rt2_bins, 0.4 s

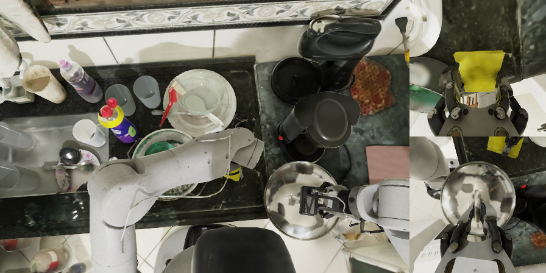R 257 -236 219, 5 49 -87, 100 -9 0, 13. L 386 -36 90, 8 -2 -100, -34 -94 0, 76. Camera 221 54 1073, 23 1 -97, 5 -100 0

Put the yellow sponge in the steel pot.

0 128 128 128 128 128 128 255 126 170 184 128 128 126 109
